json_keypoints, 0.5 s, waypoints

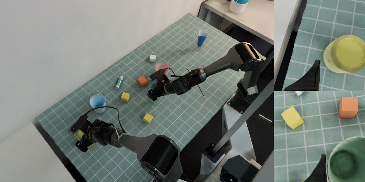R 314 -10 94, 53 -4 -85, -11 -99 -2, 73. L 361 371 95, 53 11 -84, 22 -98 0, 85. Camera -30 456 985, 39 -38 -84, -69 -72 0
{"right": {"points": [250.5, -5.4, 195.8, 319.3, 35.9, 95.2, 309.5, -56.6, 93.5]}, "left": {"points": [297.6, 357.2, 196.0, 372.2, 319.3, 95.1, 349.3, 422.2, 94.6]}}

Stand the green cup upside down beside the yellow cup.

{"right": {"points": [276.5, -37.6, 250.2, 337.7, 27.1, 159.0, 314.9, -50.7, 129.3]}, "left": {"points": [290.0, 335.4, 273.1, 361.8, 271.7, 183.7, 326.1, 365.8, 150.7]}}
